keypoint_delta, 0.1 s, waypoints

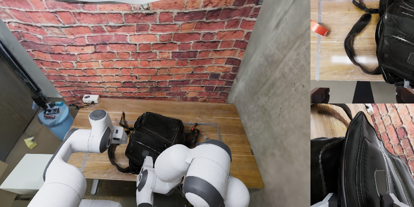R -57 1013 337, -7 50 86, 31 -81 49, 43. L -241 819 387, -2 100 1, 100 2 -4, 78. Camera 1146, 1 77 64, 100 -1 0

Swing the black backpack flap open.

R503499515499506496500500502
